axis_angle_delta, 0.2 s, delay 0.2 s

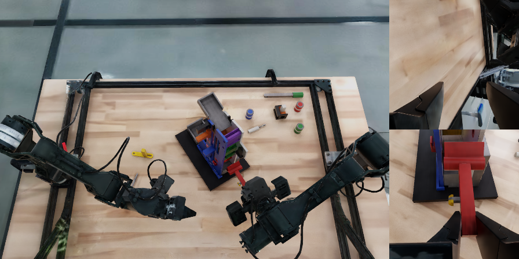R -65 -134 108, 66 33 -68, 47 -88 3, 12. L -141 38 131, -11 -85 -51, -19 -49 85, 39. Camera -310 11 1041, 43 1 -90, 0 -100 -1

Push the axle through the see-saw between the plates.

right rotation: -0.52 -0.69 0.49 0.2; gripper: 0.0
left position: -0.8 0.9 -1.8; rotation: 0.97 -0.03 0.23 5.9; gripper: 3.8
